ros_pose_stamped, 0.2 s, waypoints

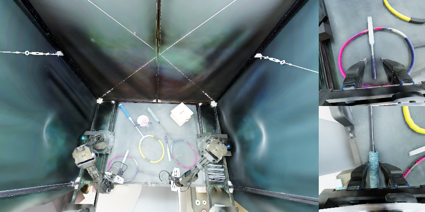R -270 -131 18, 6 31 -95, 98 -19 1, 28. L -217 285 14, 62 -20 -76, -31 -95 0, 38. Camera -234 -14 1242, 45 -1 -89, 2 -100 2
right_pose: {position: {x: -0.2699, y: -0.1307, z: 0.0184}, orientation: {x: -0.760, y: -0.629, z: -0.126, w: 0.101}}
right_gripper: {position: 0.0281}
left_pose: {position: {x: -0.2169, y: 0.2849, z: 0.0139}, orientation: {x: 0.926, y: -0.148, z: 0.344, w: 0.054}}
left_gripper: {position: 0.0380}

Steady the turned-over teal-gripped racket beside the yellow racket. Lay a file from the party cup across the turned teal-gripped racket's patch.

right_pose: {position: {x: -0.2699, y: -0.1307, z: 0.0184}, orientation: {x: -0.761, y: -0.629, z: -0.126, w: 0.101}}
right_gripper: {position: 0.0000}
left_pose: {position: {x: -0.2158, y: 0.2841, z: 0.0267}, orientation: {x: 0.926, y: -0.154, z: 0.340, w: 0.051}}
